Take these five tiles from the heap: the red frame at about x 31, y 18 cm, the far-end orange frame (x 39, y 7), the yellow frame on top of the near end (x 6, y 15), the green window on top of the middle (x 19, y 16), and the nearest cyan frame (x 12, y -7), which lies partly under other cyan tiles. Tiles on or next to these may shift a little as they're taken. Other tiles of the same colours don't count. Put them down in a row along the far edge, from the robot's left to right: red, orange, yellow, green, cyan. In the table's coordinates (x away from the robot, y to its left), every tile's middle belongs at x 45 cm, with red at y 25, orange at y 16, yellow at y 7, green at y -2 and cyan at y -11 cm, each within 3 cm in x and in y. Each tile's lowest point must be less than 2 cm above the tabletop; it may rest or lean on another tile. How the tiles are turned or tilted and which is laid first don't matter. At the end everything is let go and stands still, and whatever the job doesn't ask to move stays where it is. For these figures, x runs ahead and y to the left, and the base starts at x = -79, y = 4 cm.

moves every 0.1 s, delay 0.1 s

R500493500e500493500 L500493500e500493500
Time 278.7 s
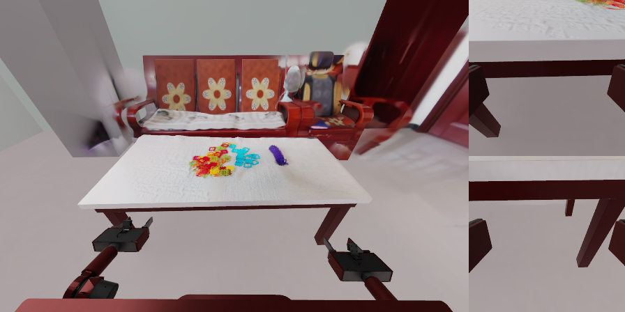C536 R602667330502539592600500498092e613645183 L391661351502537593600500498091e388656206 E500536

R500487498e501485499 L498487499e499486499
R500483498e501481499 L498482499e499482499
R500483499e501482500 L499482499e500482499
R500482499e501482500 L499482499e500482499
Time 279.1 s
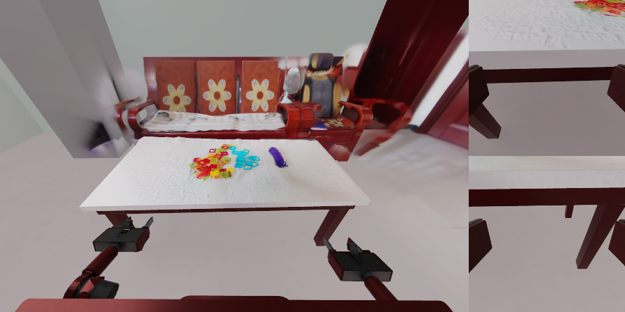C535 R605670333502538592600500497092e614648187 L394664356503537593600500497091e389660211 E500536

R500482499e501482500 L499483499e499482499
R500483499e501482500 L499483499e499482499
R500483499e501482499 L498483499e499482499
R500483499e500482499 L499482499e500482500
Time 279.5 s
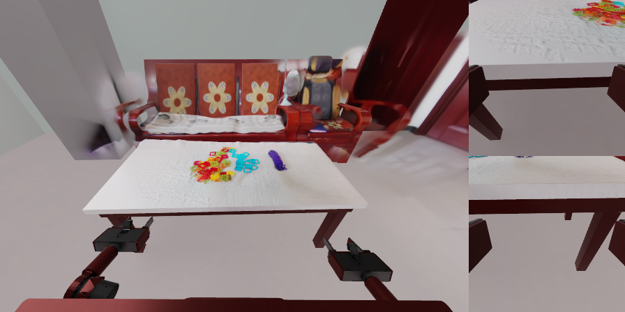C536 R607668338501538592600500499092e618646191 L396662357501537593600500499091e393658213 E500536

R501483499e501481499 L499482499e500482500
R501483499e501481500 L499482500e499482500
R500482499e501481500 L499482500e499482500
R500482499e501482500 L498483499e500482499
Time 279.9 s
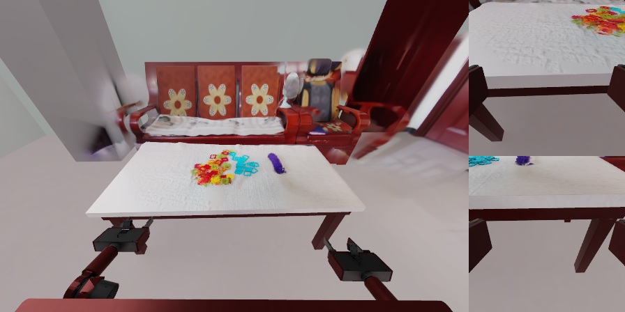C536 R606667335501538592600500498092e616645188 L395661355501537593600500498091e392657210 E500536

R500483499e500482499 L499483499e500482499
R500483499e500482499 L499482499e499482499
R500483499e501481499 L499482499e499482499
R501483499e501481499 L499482499e500482499
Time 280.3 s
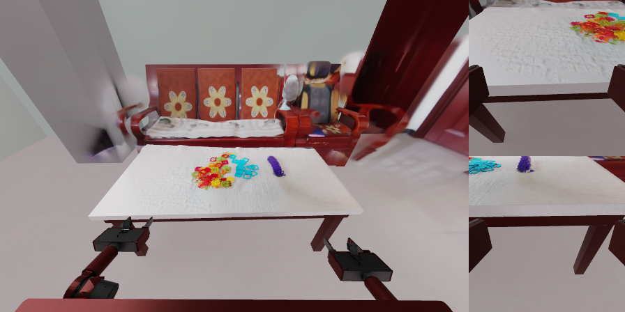C535 R604667334501538592600500499092e616645188 L393660353501537593600500499091e391656209 E500536

R500483499e501481499 L498482499e500482500
R500486499e501485499 L498486499e499485500
R500492499e501492499 L499493499e499492500
R500498499e501497499 L499498500e499497500
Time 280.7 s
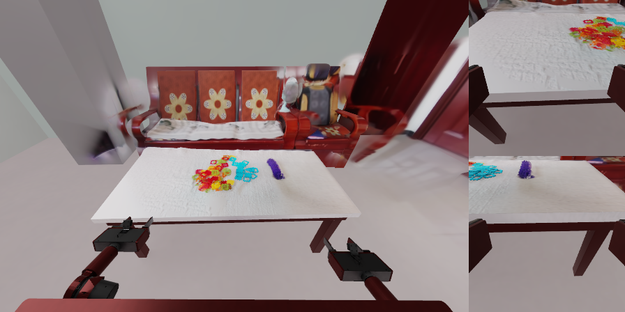C536 R605668334502538592600500498092e614646187 L394661356502537593600500498091e390658211 E500536

Re501498499 Le500499500
Re501498499 Le500499499
Re501498499 Le499499499
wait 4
B505499498
B509497496
B514495494
B517494493
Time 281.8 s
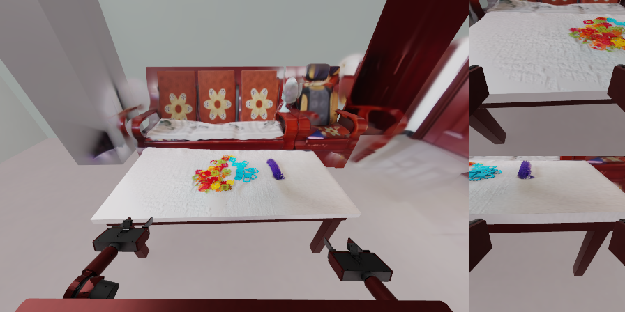C536 R605668334502538592600500497092e615646188 L394662356502537593600500498091e390658212 E500536

B518493492
B519493491
B519493491
B519493491
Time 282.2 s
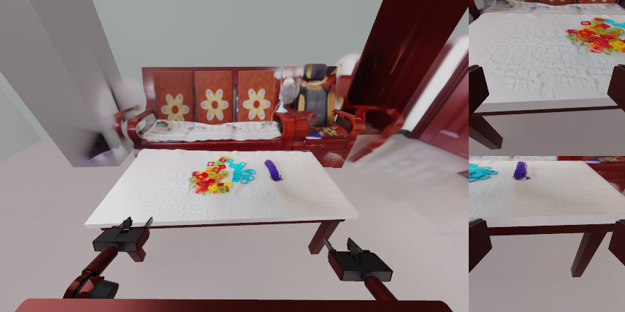C535 R608663336501538592600500499092e620641190 L397657355501537593600500499091e395653211 E500536

B518493491
B518493491
B518493492
B518493492
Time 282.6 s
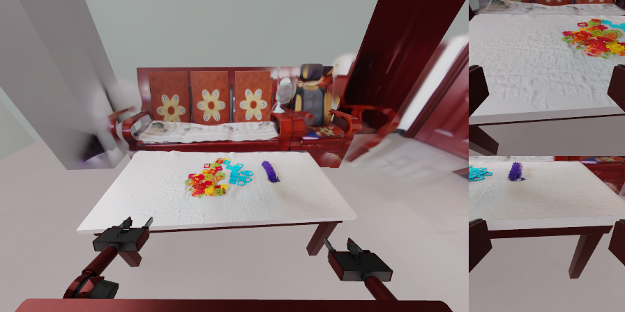C536 R607669334502538592600500498092e618647188 L396663355502537593600500498091e393658210 E500536

B518493491
B518493491
B518493491
B518493491
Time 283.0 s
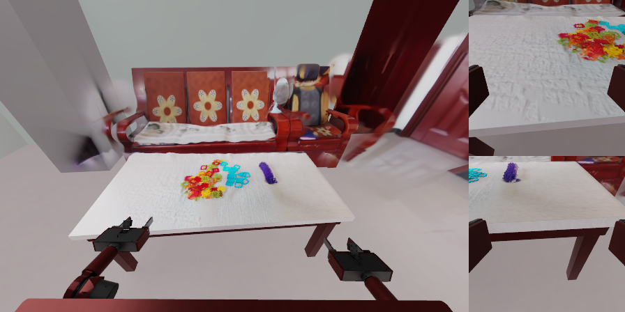C535 R608670339502538592600500498092e618648193 L397664361502537593600500498091e393660216 E500536

B519493491
B519493491
B519493491
B519493491
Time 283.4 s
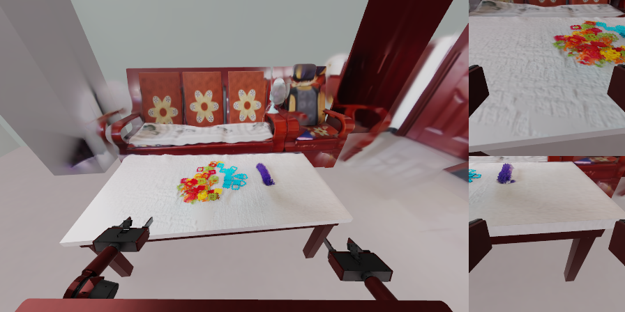C536 R608670334502538592600500498092e618648187 L397663354502537593600500498091e394659210 E500536

B518493491
B518493491
B518493492
B518494491
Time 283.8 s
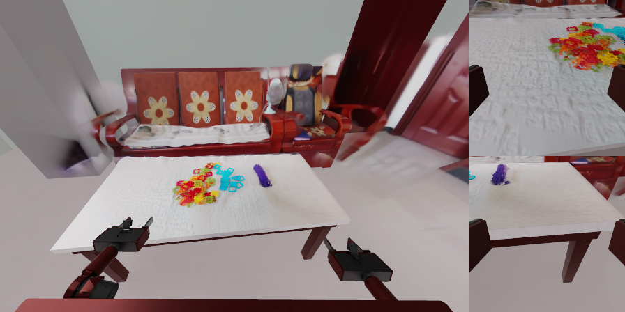C535 R611664331502538592600500498092e621642184 L399658352502537593600500498091e397654207 E500536

B518494491
B518493491
B518493491
B519493491
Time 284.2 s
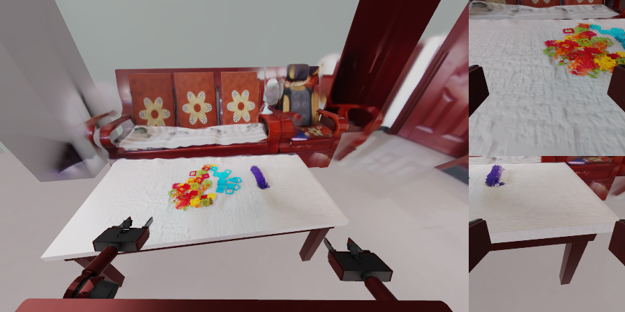C536 R606667333503538592600500497092e615645186 L395660355502537593600500497091e391656211 E500536

B519493491
B519493491
B519493491
B518493491
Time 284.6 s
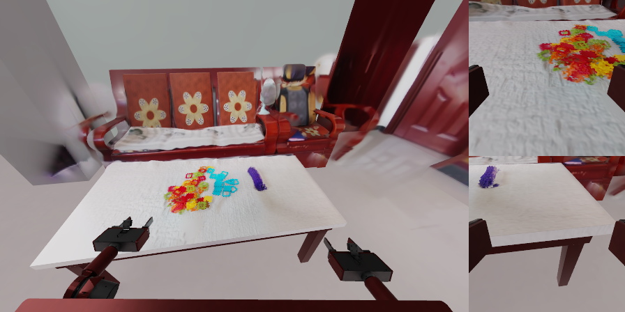C536 R608671335500538592600500500092e620649188 L396664352500537593600500500091e395660207 E500536

B518493492
B518493492
B518493491
B518493491
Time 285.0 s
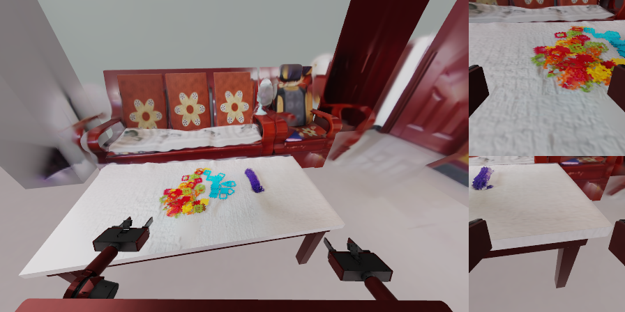C535 R604667336502538592600500498092e614645190 L392660356501537593600500499091e390656212 E500536

B519493491
B519493491
B519494491
B519494491
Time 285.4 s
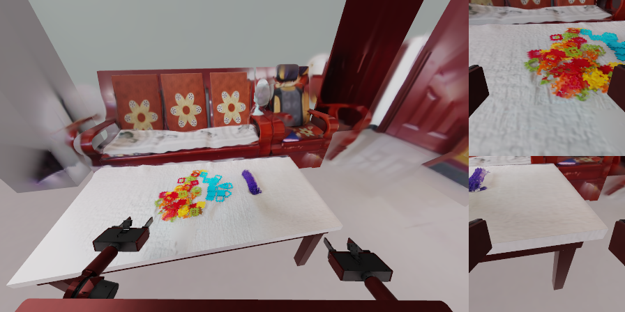C535 R604670333502538592600500498092e613648186 L392663354502537593600500498091e389659210 E500536

B518493491
B518493491
B518493491
B518493491
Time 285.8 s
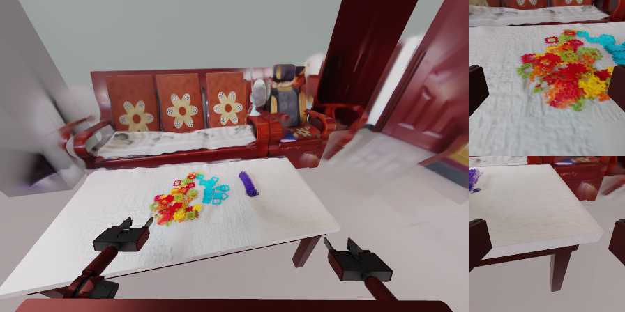C535 R609666336501538592600500499092e620644190 L397660355501537593600500499091e395656211 E500536

B519493492
B519493491
B519493491
B519493491
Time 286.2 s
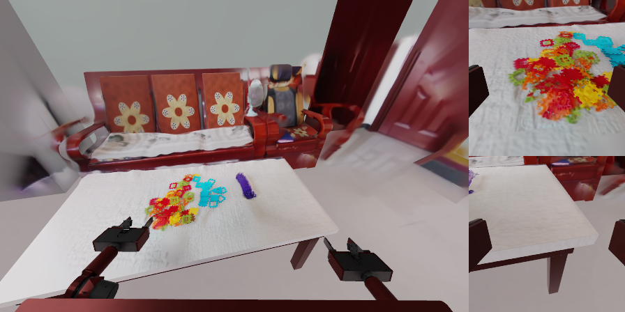C536 R611668331502538592600500498092e622646184 L400661351502537593600500498091e397657206 E500536

B518493491
B518493492
B518494492
B518494491
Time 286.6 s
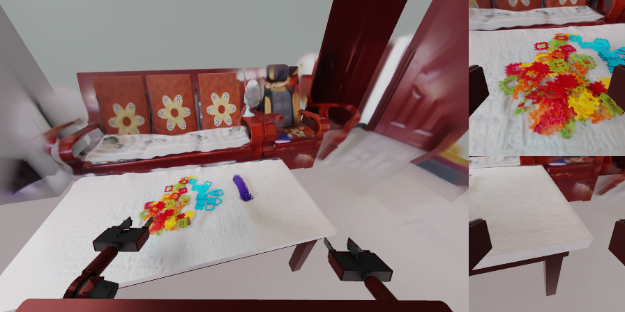C536 R607669336501538592600500499092e619647189 L396662354501537593600500499091e394658210 E500536

B519494491
B519493491
B519493491
B519493491
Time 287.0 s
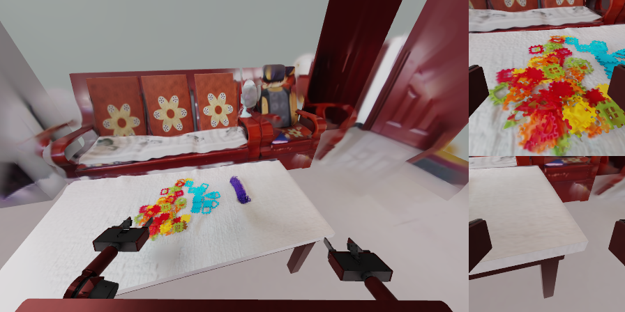C535 R606667335501538592600500499092e618645188 L395660353501537593600500499091e393656209 E500536

B518493491
B518493491
B518493491
B518493491
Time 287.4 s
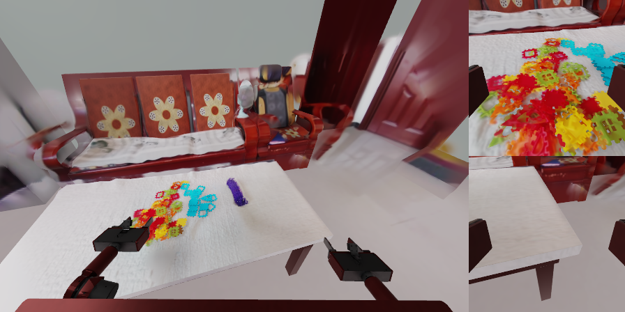C536 R607669335501538592600500498092e618647188 L396662355501537593600500499091e393658210 E500536

B519493491
B519493491
B519493491
B519494491
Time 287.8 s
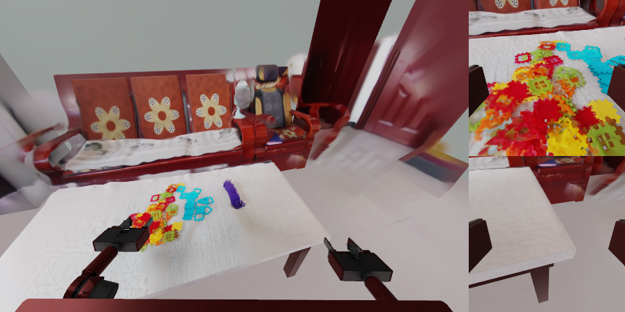C535 R608668333502538592600500497092e618646186 L397662355502537593600500498091e393658210 E500536

B518494492
B518494492
B518493491
B519493491
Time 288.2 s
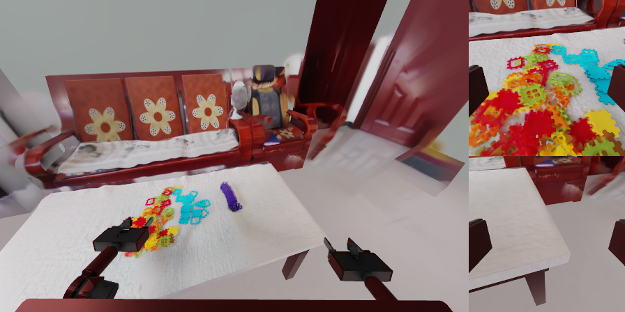C536 R609667335502538592600500498092e619645188 L398661355501537593600500498091e395656211 E500536

B519493491
B519493491
B519493491
B518493491
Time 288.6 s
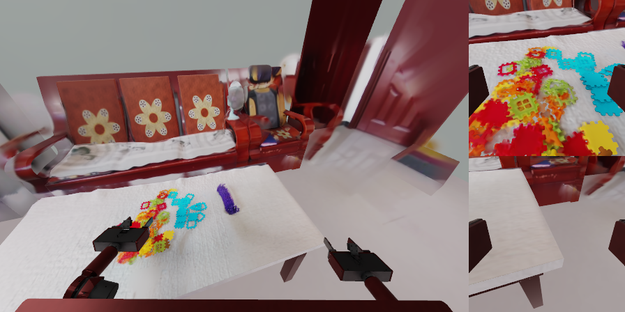C535 R605666334501538592600500498092e616644188 L393660354501537593600500499091e391656210 E500536

B518493491
B518494491
B519494491
B519494491
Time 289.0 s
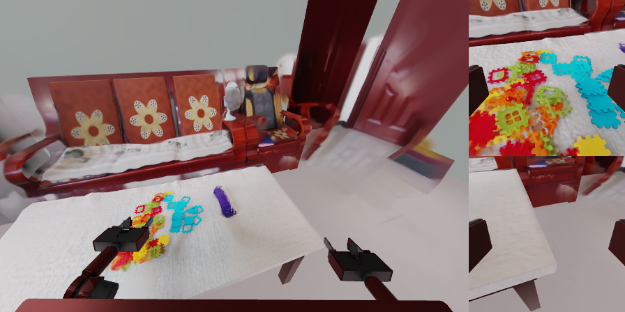C536 R607668334502538592600500498092e618646188 L396662354501537593600500498091e393657210 E500536

B519493491
B519493491
B519493491
B519493492
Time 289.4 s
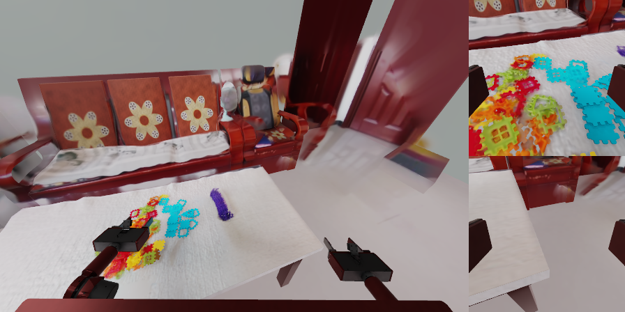C536 R607669334501538592600500498092e618647188 L396663354501537593600500499091e393659209 E500536

B518493491
B518493491
B518494491
B518494491
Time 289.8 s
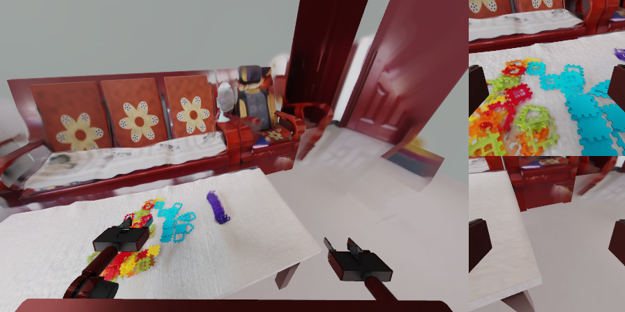C536 R605667330503538592600500497092e614645184 L394660353502537593600500497091e390656209 E500536

B519494491
B519493491
B519493491
B519493491
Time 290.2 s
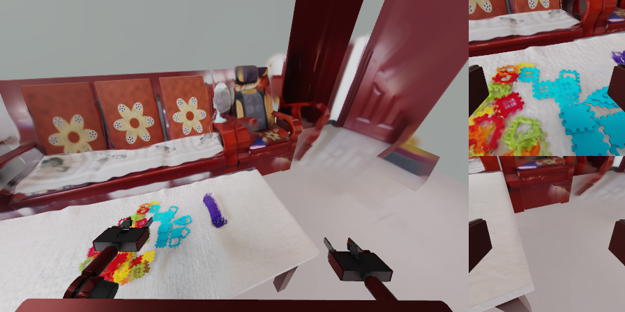C536 R611669336501538592600500498092e622647190 L400662356501537593600500499091e398658212 E500536

B519493492
B519494492
B518494491
B518494491
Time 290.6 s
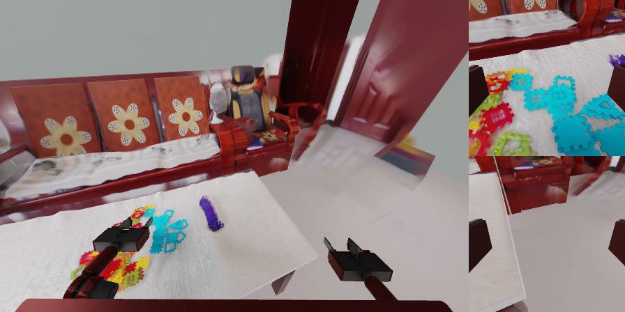C536 R606667335502539592600500498092e616645188 L395661356502537593600500498091e391656211 E500536

B518493491
B518493491
B519493491
B519493491
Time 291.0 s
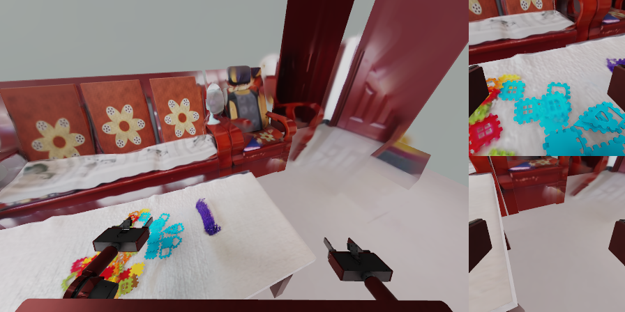C535 R606667334502539592600500498092e617645187 L395660353501537593600500499091e392656209 E500536

B519494491
B519494491
B519494492
B514495494
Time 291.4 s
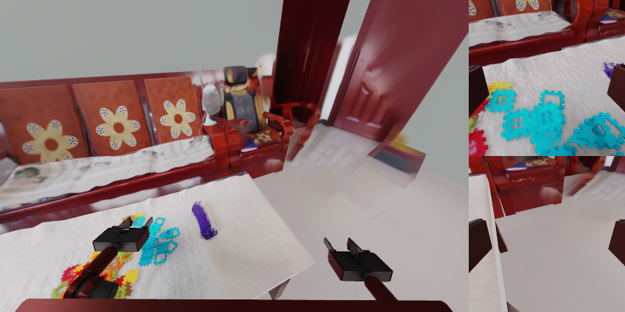C535 R609668331503539592600500497092e618646184 L398661354503537593600500497091e393657210 E500536

B509496496
B505498498
hold
hold
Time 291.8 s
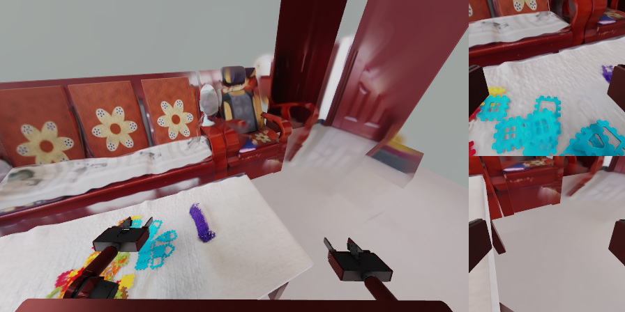C536 R606670334502539592600500498092e616648187 L394663355502537593600500498091e389659211 E500536

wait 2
L490501496494503502500
L479502493487506504500
L463504489482509506500
L452505486479512507500
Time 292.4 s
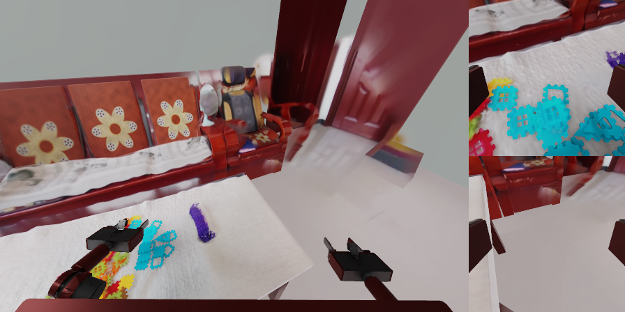C536 R606670334502539592600500498092e616648187 L388665353506550586600503492091e372655216 E500536

L444505484475513508500
L442505483473513508500
L444504483473514509500
L445504483473514509500
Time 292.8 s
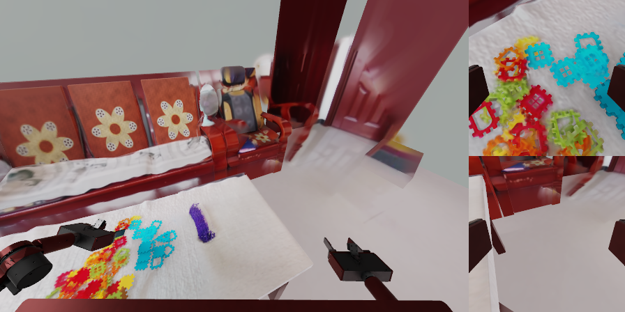C536 R606670334502539592600500498092e616648187 L365668346513579560595506471091e327628230 E500536

L455503486475513508500
L464502489476511506500
L473500493481509506500
L482498496485507505500
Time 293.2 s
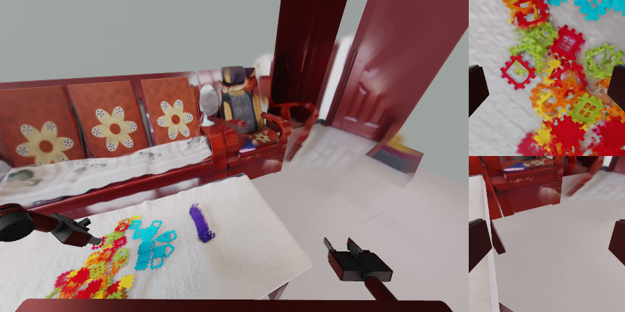C536 R606670334502539592600500498092e616648187 L346671341511596525587503452091e308597248 E500536

L491497499492504502500
L498496502
hold
hold
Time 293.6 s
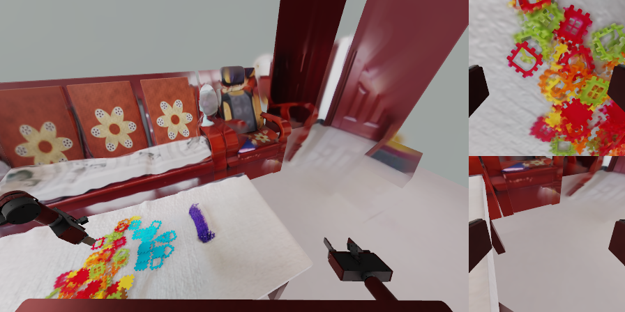C536 R606670334502539592600500498092e616648187 L343670340509599514585500447091e307590257 E500536

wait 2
L494507507499507502460
L488515515498514503460
L484522523498520504460
L483530524497524505463
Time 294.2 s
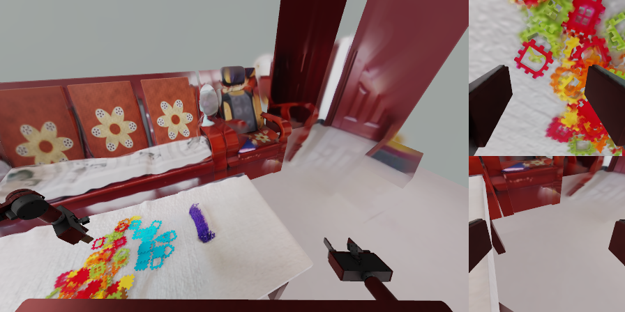C535 R606670334502539592600500498092e616648187 L339675343507599510575502434046e309593261 E500536

L487532518496525505482
L491530514496525505494
L496526508497522504500
L499523505497520503500
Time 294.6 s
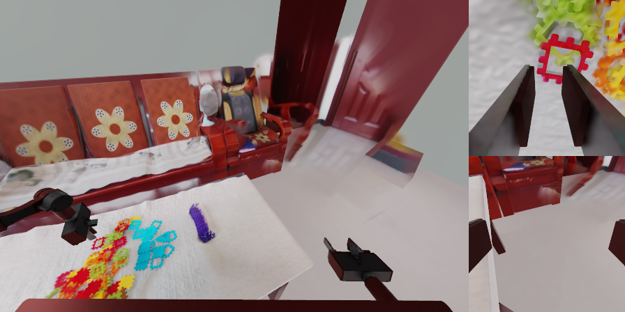C535 R606670334502539592600500498092e616648187 L334689350501600503545502411020e315601272 E500536

L500516502498512502500
L501511501500504501500
L500506500
hold
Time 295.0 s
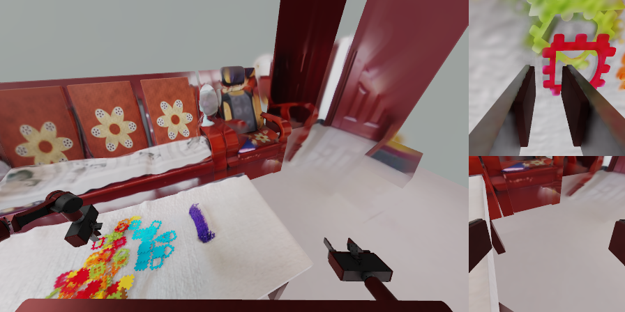C535 R606670334502539592600500498092e616648187 L333695351499600501531502405019e318605275 E500536

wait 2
L501500501
L503501501
L503501501
L503501501
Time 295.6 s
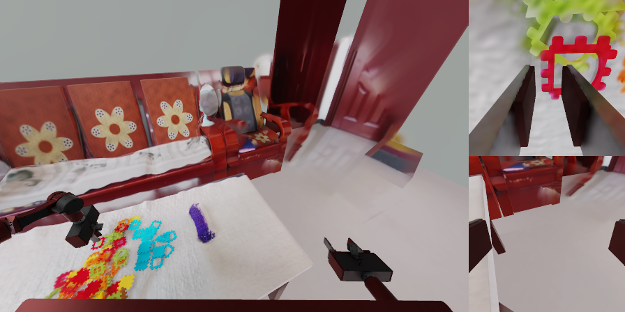C535 R606670334502539592600500498092e616648187 L334696351499600501530501405019e318605275 E500536

L502501501
L500502500
L500503500
L500503500
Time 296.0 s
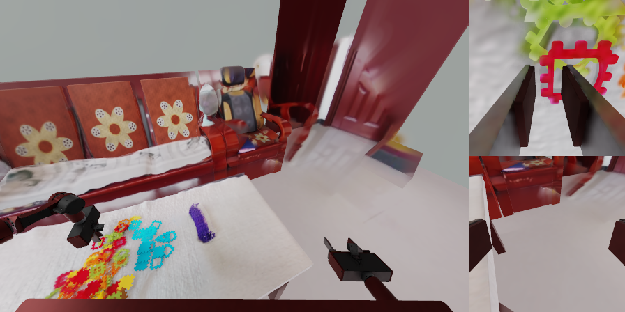C535 R606670334502539592600500498092e616648187 L335697351499600501531501405019e318606275 E500536

L500503500
L500503500
L500503500
L501503500
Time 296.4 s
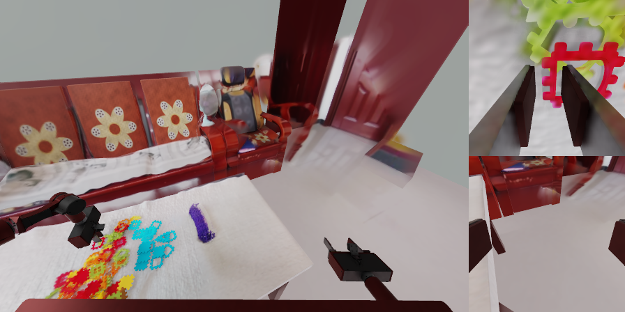C535 R606670334502539592600500498092e616648187 L334698352499600501531502405019e319607275 E500536

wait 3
L500499500
L500498500
L500498499
hold
L500499500500500500481
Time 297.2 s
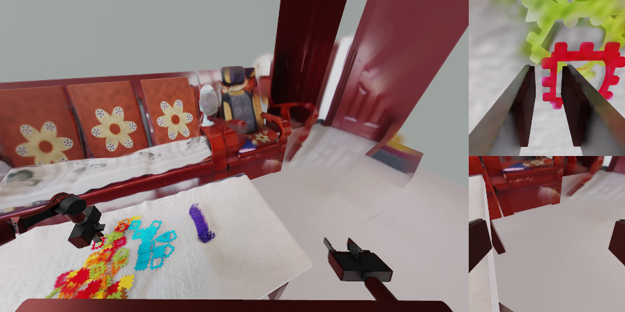C535 R606670334502539592600500498092e616648187 L335698352499600501531502405019e319607276 E500536

L500499500500500500481
L500500500500500500493
L500500500500500500493
L500499500500500500493
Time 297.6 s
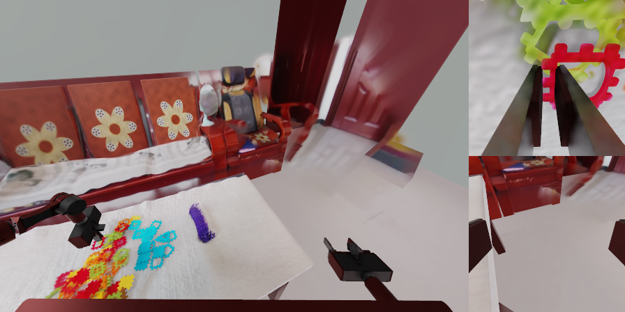C535 R606670334502539592600500498092e616648187 L335698352499600501530502405008e319607275 E500536

L500493500
L500488500
L501478500
L500469500
L499480501
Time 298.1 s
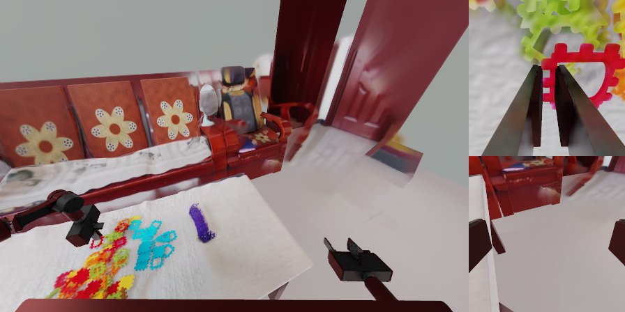C535 R606670334502539592600500498092e616648187 L336692351499600501530501405008e318605275 E500536

L499496500
hold
hold
hold
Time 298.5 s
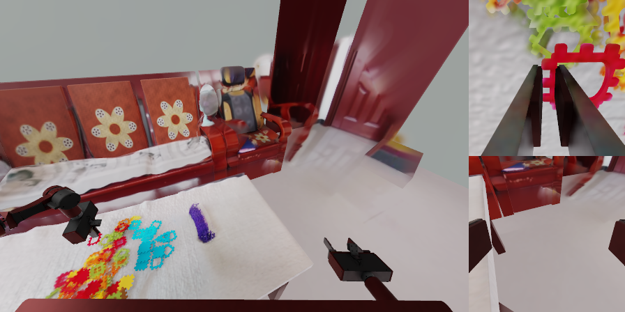C535 R606670334502539592600500498092e616648187 L335689352499600501530502405008e317603275 E500536

hold
L489494506501492500493
L479489512501483500493
L466491520502476500493
L456493526503471500493
L455499527503469499493
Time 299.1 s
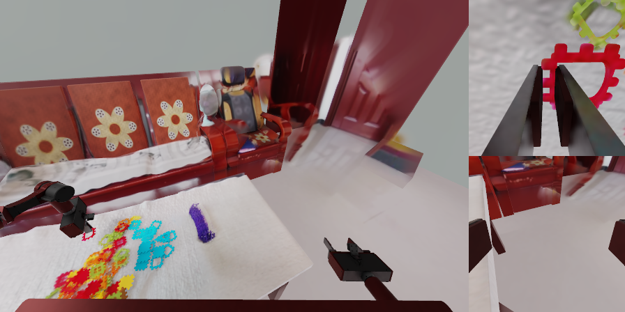C535 R606670334502539592600500498092e616648187 L323686357498600503557503418008e318602278 E500536

L457503527503468499493
L463509522503470500493
L471513519503472500493
L482518512502479500493
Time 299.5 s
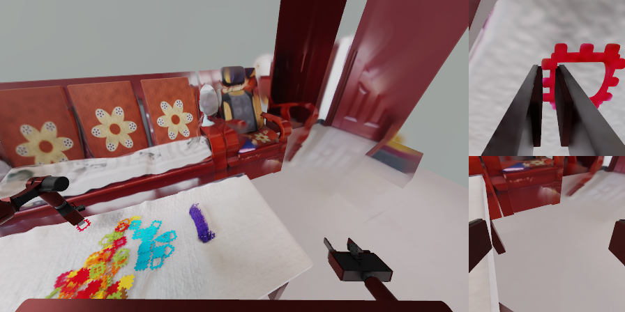C535 R606670334502539592600500498092e616648187 L305689367496600506588506453008e323604286 E500536

L490520507502485499493
L496516504501492499493
L499511502
L501505501500500500514
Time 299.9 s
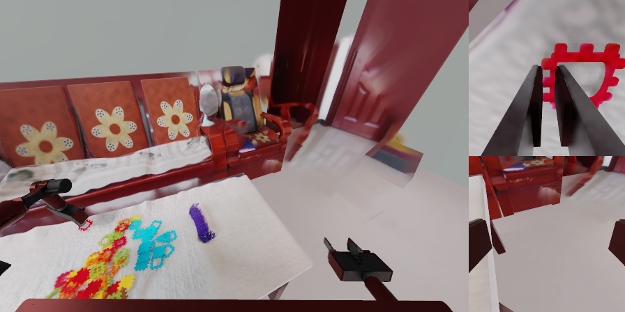C535 R606670334502539592600500498092e616648187 L300696370496600507596506471008e328606291 E500536

L501501500500501500512
hold
hold
hold
